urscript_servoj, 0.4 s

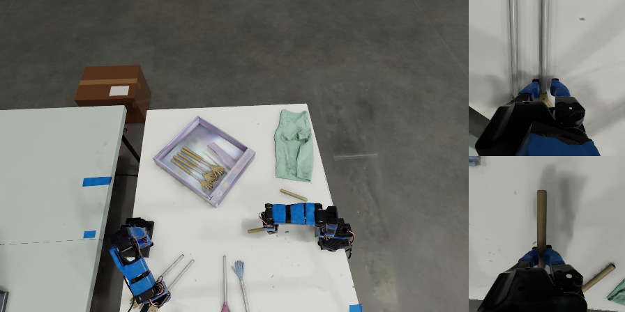R joints 8 14 -3 91 -75, 22 -122 67, -2 -20 -98, 99 12 -5, 12. L joints 61 9 19 62 27, -183 222 32, 0 -2 -100, -62 -78 1, 22. Camera -162 14 911, 47 -1 -88, 0 -100 1
servoj([0.1353, 0.2431, -0.0583, 1.5959, -1.3049]) # right
rq_move(229) # right
servoj([1.0698, 0.1530, 0.3302, 1.0893, 0.4668]) # left
rq_move(206) # left

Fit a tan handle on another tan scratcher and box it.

rq_move(255) # right
servoj([1.0755, 0.1838, 0.3464, 1.0519, 0.4681]) # left
rq_move(205) # left
